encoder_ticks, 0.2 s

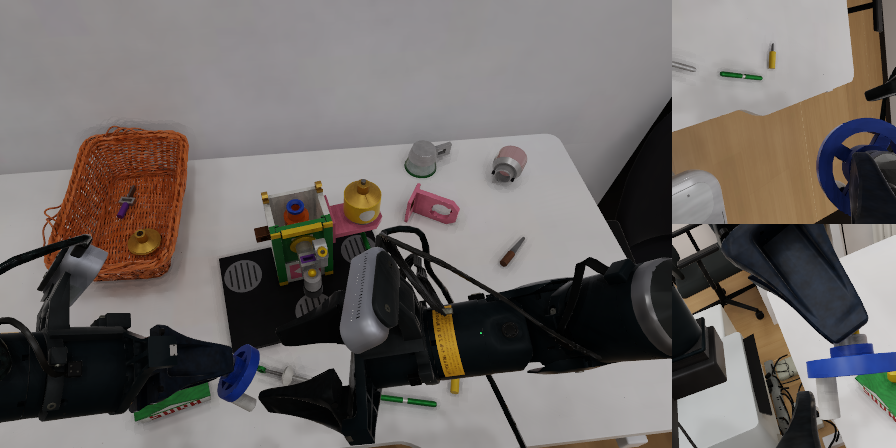R joints 42 91 -26 -54 -49 37, 166 22 288, 10 93 -35, 94 -20 -26, 60. L joints -20 65 -22 -79 42 40, 172 85 297, 21 -78 -59, -16 -62 77, 17. Camera 8 -5 695, 60 -7 -80, -11 -99 0
2521,3079,1754,1430,1486,2474,60,1821,2782,1799,1153,2521,2508,17

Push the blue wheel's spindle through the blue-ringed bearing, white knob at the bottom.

2522,3082,1754,1425,1466,2473,60,1824,2784,1805,1146,2526,2515,0
